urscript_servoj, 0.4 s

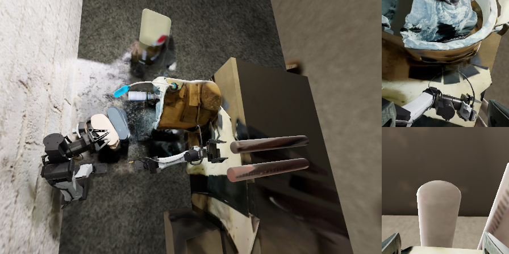R joints -79 83 97 65 2 -12, 44 -455 737, 0 -20 98, -100 3 1, 71. L joints 4 70 128 -84 66 -82, 147 51 548, 43 -88 -18, 32 -3 95, 76. Camera 13 -28 1336, 21 -40 -89, -8 -92 39
servoj([-1.3767, 1.4528, 1.6856, 1.1417, 0.0345, -0.2150]) # right
rq_move(71) # right
servoj([0.0784, 1.2209, 2.2312, -1.4593, 1.1559, -1.4392]) # left
rq_move(58) # left

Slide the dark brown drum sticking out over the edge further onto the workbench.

servoj([-1.3634, 1.4270, 1.6322, 1.1677, 0.0396, -0.2072]) # right
rq_move(68) # right
rq_move(57) # left
